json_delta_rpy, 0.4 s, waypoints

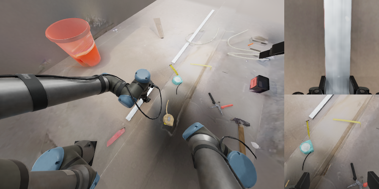R 372 -454 447, 50 -4 -87, -4 -100 3, 87. L 367 9 30, 0 0 -100, -56 -83 0, 37. Camera 122 1 650, 43 1 -90, 1 -100 -1

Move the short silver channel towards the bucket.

{"left": {"position": {"x": 0.4, "y": -0.1, "z": 26.9}, "grip": 0.00}}
